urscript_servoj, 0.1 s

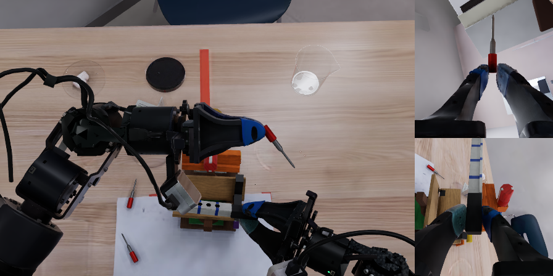R joints -10 50 -33 99 -30 0 30, 228 -56 186, 49 84 -22, 59 -14 80, 15. L joints -42 -27 45 79 56 23 -57, 294 -63 357, -7 -99 10, 49 -13 -86, 8. Camera 125 2 814, 33 -1 -94, -3 -100 0
servoj([-0.1779, 0.8785, -0.5843, 1.7227, -0.5291, -0.0043, 0.5299]) # right
rq_move(215) # right
servoj([-0.7264, -0.4632, 0.7939, 1.3740, 0.9785, 0.4058, -1.0019]) # left
rq_move(233) # left

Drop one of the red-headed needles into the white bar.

rq_move(255) # right
servoj([-0.7937, -0.4669, 0.8317, 1.3522, 1.0440, 0.4167, -1.0821]) # left
rq_move(255) # left
